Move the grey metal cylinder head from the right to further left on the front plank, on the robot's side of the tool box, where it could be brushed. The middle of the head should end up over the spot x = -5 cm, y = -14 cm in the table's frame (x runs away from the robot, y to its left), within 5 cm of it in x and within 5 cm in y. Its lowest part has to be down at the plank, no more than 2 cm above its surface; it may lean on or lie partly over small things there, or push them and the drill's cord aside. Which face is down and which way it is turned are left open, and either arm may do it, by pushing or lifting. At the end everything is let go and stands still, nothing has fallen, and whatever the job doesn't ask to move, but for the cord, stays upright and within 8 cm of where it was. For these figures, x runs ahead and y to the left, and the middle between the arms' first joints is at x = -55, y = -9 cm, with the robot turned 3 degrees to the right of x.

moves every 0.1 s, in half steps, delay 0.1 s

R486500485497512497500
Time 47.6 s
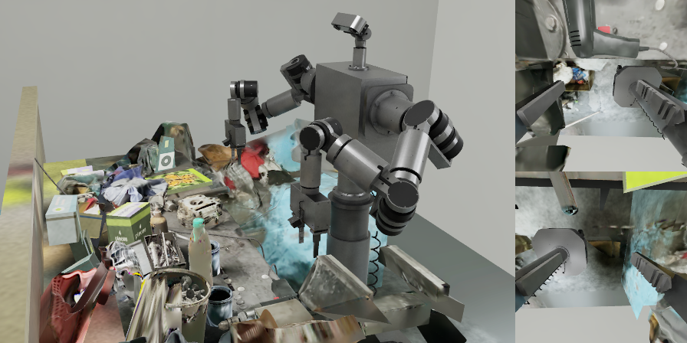C520 R481685795502600500467501594078e495640847 L535671576500600498465502594078e585626552

R471500468494524494500 L499502504
R456498450491534488500e471476475 L499502504
R447498441490542486500e467472469
R436496430488550485500
R430498422487554483500
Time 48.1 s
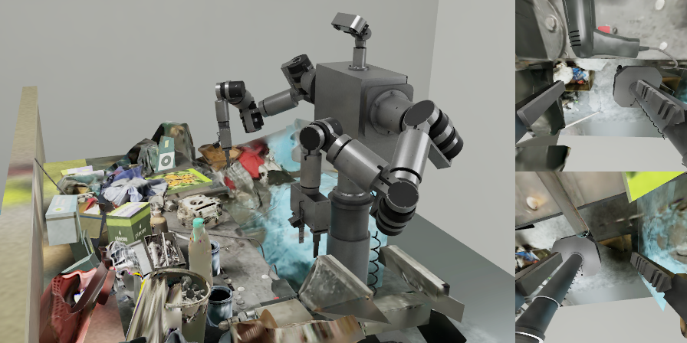C520 R471686785510599493496508600078e490638841 L535671576500600498465502594078e585626552

R427500412485558482500
R427502408483562481500
R428508404483564481500
R431512401486564480500
R439516404485560482500
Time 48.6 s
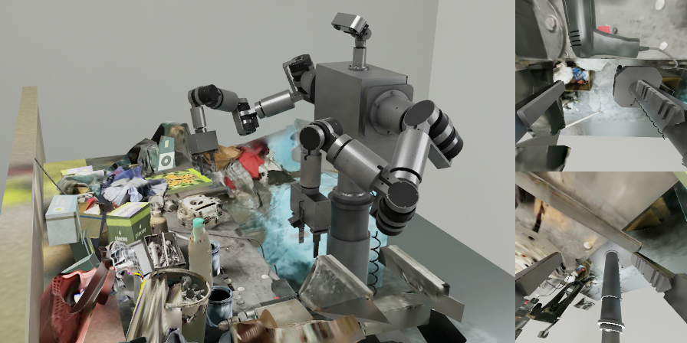C520 R453688762518594472553515584078e484636825 L535671576500600498465502594078e585626552

R441516409485556484500e496506428
R448514420486550485500e498504434
R455514424488546485500
R462510440491538488500
R470506453495528492500
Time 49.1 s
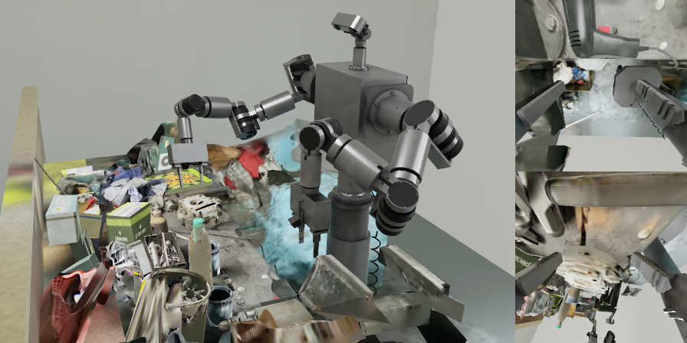C520 R440693741514588454587512548078e483636810 L535671576500600498465502594078e585626552

R482500474497514497500
R493498491
R496498499
R496498499
R496498499
R496498499
R497498497
hold
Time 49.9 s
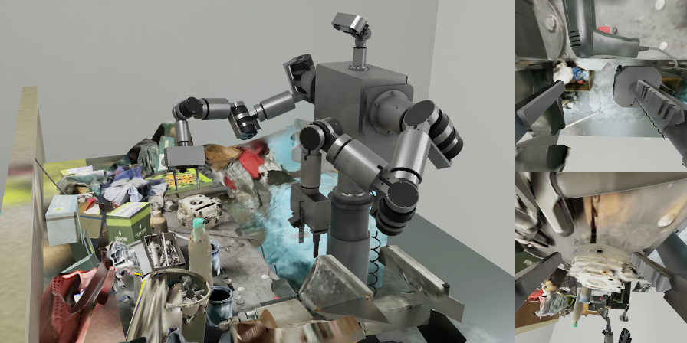C520 R437693737512587451591510540078e483635805 L535671576500600498465502594078e585626552

hold
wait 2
R496522492
R492544487
R497548478
R504546472
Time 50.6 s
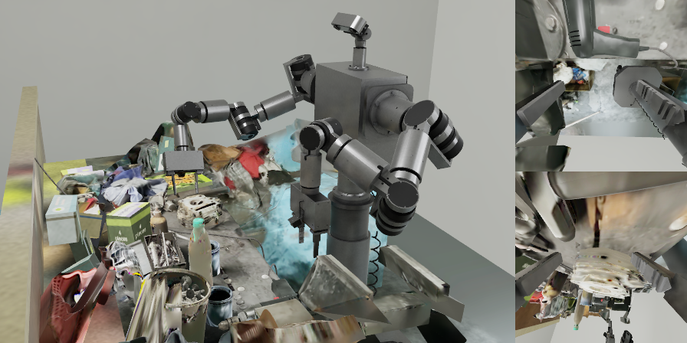C520 R435699735511586451592510539078e483635802 L535671576500600498465502594078e585626552

R510526472
R513508475
R513500477
R513500477
R513500477
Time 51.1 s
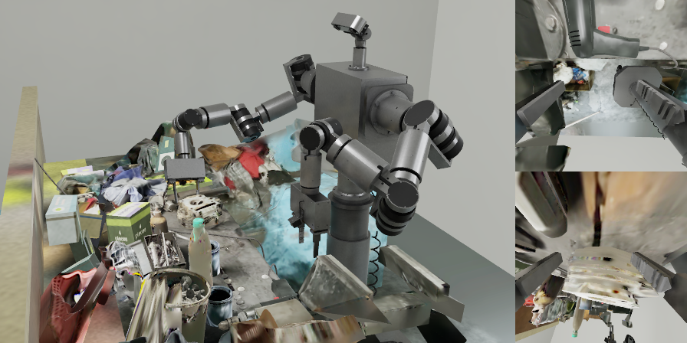C520 R438703729511586451592510539078e485636797 L535671576500600498465502594078e585626552

R513500477
R512502479
R514500478
R515500476
R513500475
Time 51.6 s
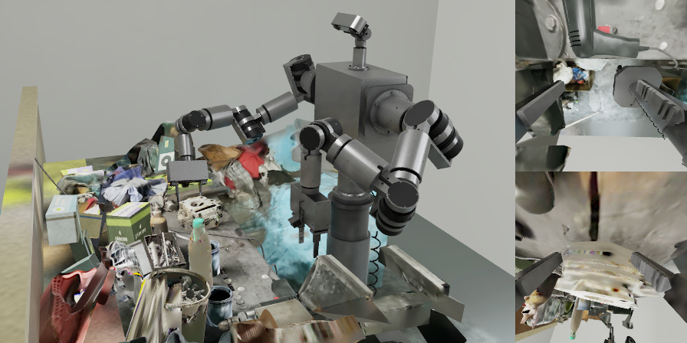C520 R440703724511587451592510539078e486637795 L535671576500600498465502594078e585626552

R513500475
R513500475
R515500476
R515500476
R515502476
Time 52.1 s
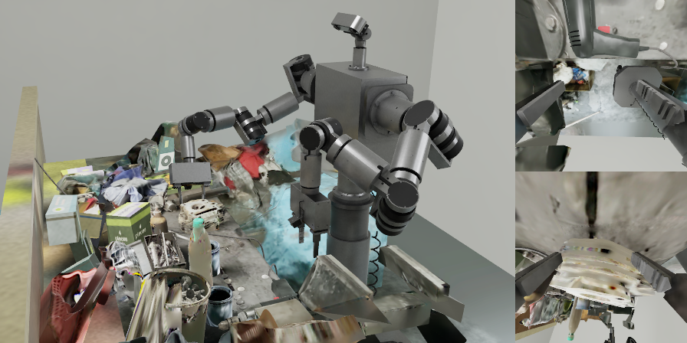C520 R444703717511586451592511539078e487638792 L535671576500600498465502594078e585626552

R515502476
R514502478
R513500475
R513500475
R515498476
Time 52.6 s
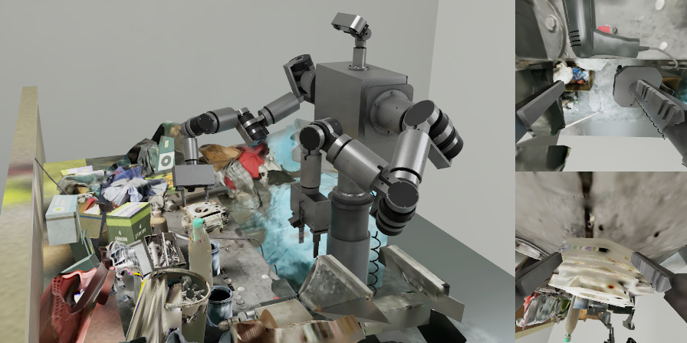C520 R448703710511586451591511539078e488638788 L535671576500600498465502594078e585626552

R515500476
R513500475
R516500474
R515500476
R513500475
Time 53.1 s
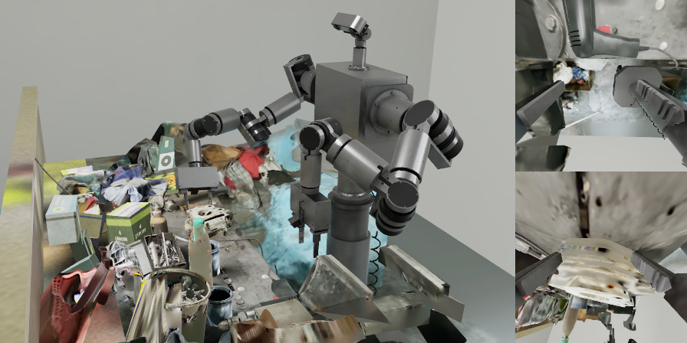C520 R451703703511586451591511539078e490638784 L535671576500600498465502594078e585626552

R513500475
R512500479
R511500483
R505500491
hold
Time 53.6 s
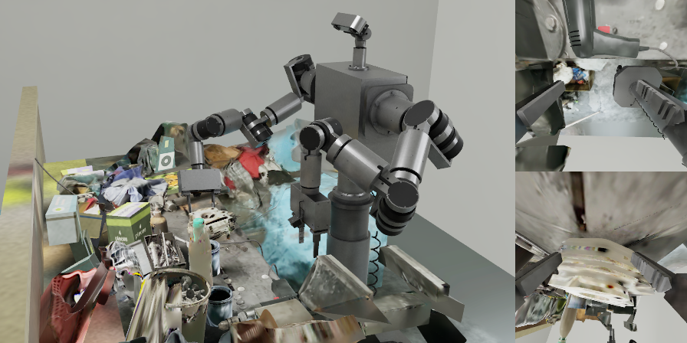C520 R454703698511586451591511539078e491637780 L535671576500600498465502594078e585626552

hold
hold
R494498511
R487498523
R480482537
R476462544
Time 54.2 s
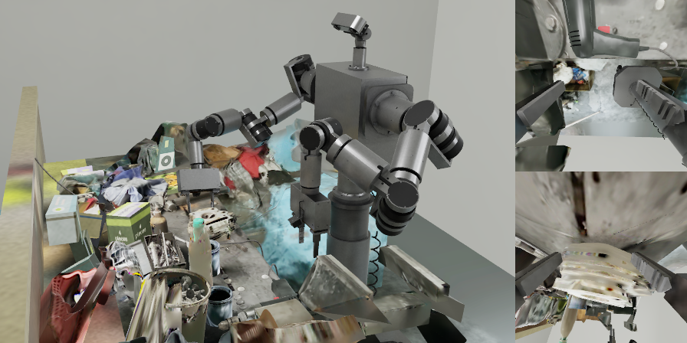C520 R453702701511586451591511539078e490637782 L535671576500600498465502594078e585626552

R476442542
R479428535
R485440524
R490454516
R495476507
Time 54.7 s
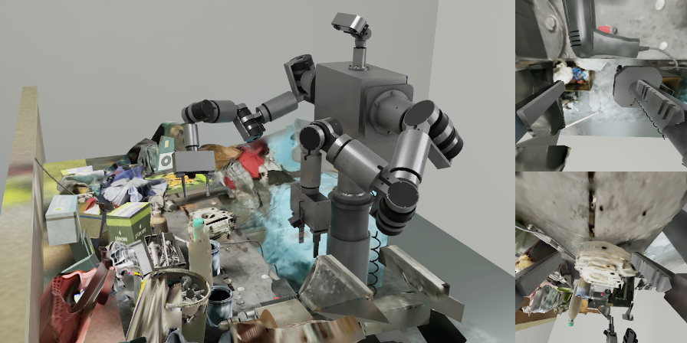C520 R448688710511587451591510539078e486634790 L535671576500600498465502594078e585626552

R497494501
hold
hold
hold
hold
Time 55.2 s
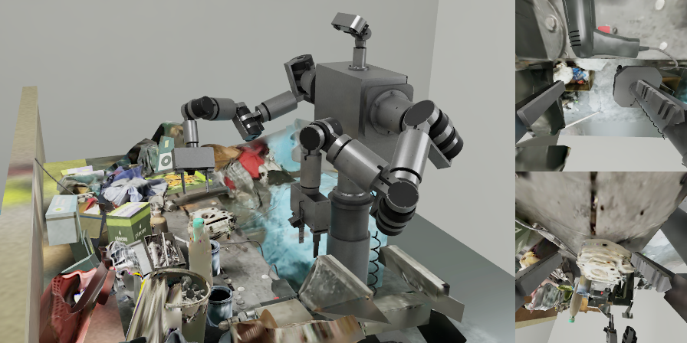C520 R448686710511586451591510539078e485633790 L535671576500600498465502594078e585626552

hold
hold
hold
hold
hold
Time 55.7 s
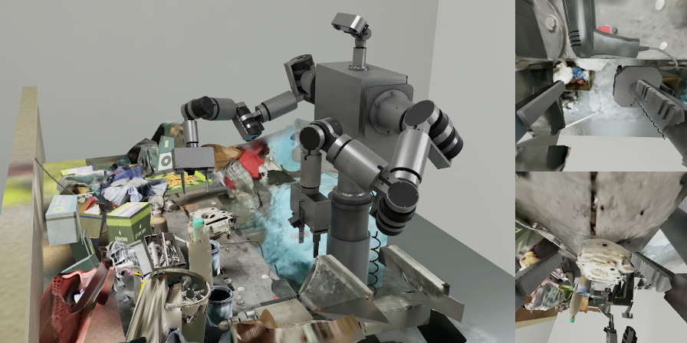C520 R448686710511586451591510539078e485633790 L535671576500600498465502594078e585626552

hold
hold
hold
hold
hold
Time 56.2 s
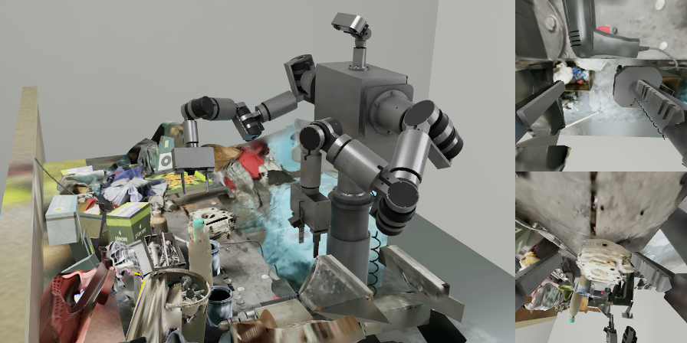C520 R448686710511586451591510539078e485633790 L535671576500600498465502594078e585626552

done
